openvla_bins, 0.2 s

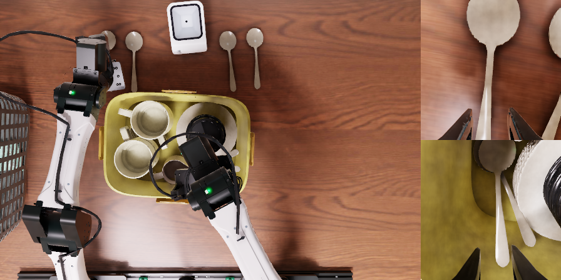R 24 85 893, 7 0 100, -10 -99 0, 23. L -258 -177 964, -5 -38 92, 99 -13 0, 26. Camera 1018, 1 7 -100

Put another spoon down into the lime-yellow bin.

133 126 92 144 123 160 62 129 125 144 130 126 134 76
